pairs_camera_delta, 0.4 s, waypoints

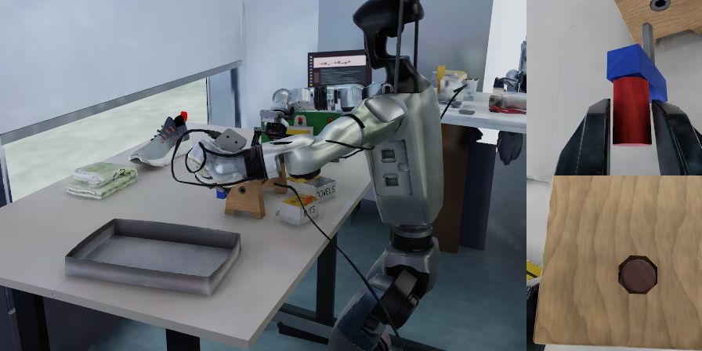R 16 -44 1527, -20 91 -35, -95 -10 28, 73. L -100 12 1253, 3 28 96, 82 54 -18, 17. Camera 549, 0 -94 -33

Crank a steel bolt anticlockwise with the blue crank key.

R: position x=+1 y=+2 z=+6 rotation rx=+1.2 ry=+1.1 rz=+0.0 grip=-41 | L: position x=-2 y=-2 z=-1 rotation rx=+0.0 ry=-0.6 rz=+0.1 grip=-17
